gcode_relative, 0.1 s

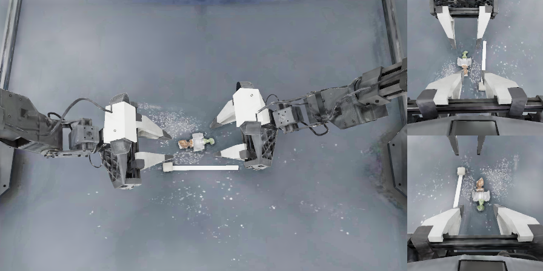R 56 -40 33, -8 79 -61, 99 10 0, 54. L 27 75 72, 8 -81 -59, -100 -10 0, 32. Camera -169 -9 788, 29 1 -96, 0 -100 -1

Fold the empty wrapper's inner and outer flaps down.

T1 G91 G1 X0.4 Y0.5 Z-0.5 A0.0 B0.0 C0.0 S54.1
T2 G91 G1 X3.2 Y-0.3 Z-0.2 A0.0 B0.0 C0.0 S28.4
